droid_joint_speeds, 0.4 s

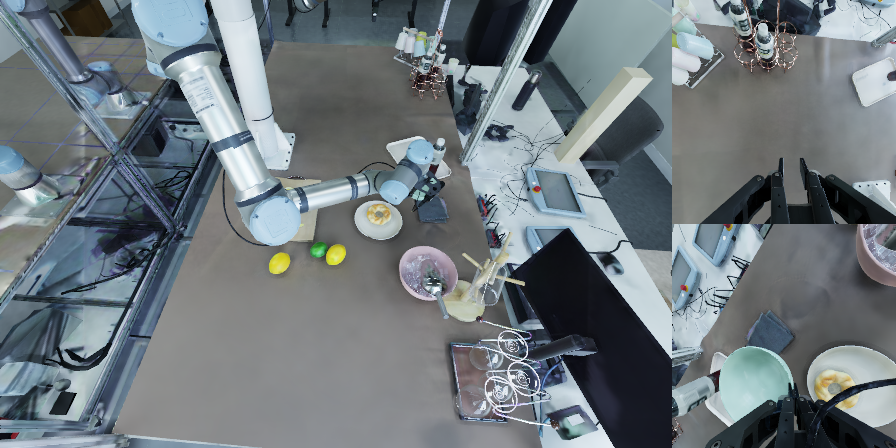R joints 62 -63 77 -53 135 98, 662 -378 152, 15 31 -94, -67 -67 -33, 2. L joints -88 -104 -117 -53 -143 -5, 504 592 392, -1 -12 -99, 1 -99 12, 28. Camera 411 -1134 1001, -3 57 -82, 100 6 1

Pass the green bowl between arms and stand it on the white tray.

[-0.09, 0.04, 0.44, -0.51, -0.05, -0.40, 1.00, 0.00, 0.00, 0.00, 0.00, 0.00, 0.00, 0.68]
